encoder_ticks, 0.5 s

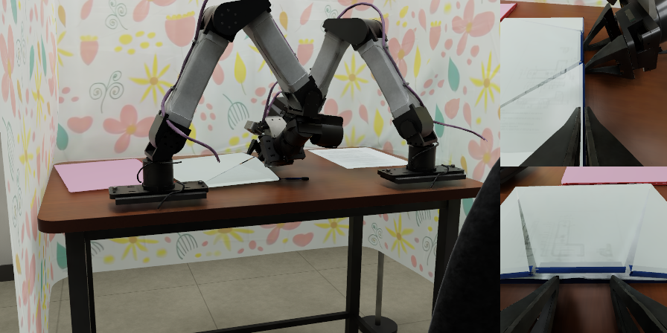R joints 33 123 61 2 -52 -53, 276 29 13, -18 82 -54, 98 20 -2, 56. L joints -85 117 63 -44 -54 -100, 164 17 38, 80 16 -58, 19 -98 -1, 4. Camera -1090 428 299, 94 -27 -20, -28 -96 0
2427,3449,2738,2070,1458,1446,56,1083,3382,2767,1545,1436,915,4

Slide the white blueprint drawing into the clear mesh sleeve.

2440,3451,2741,2086,1462,1465,55,1083,3387,2767,1543,1441,915,0
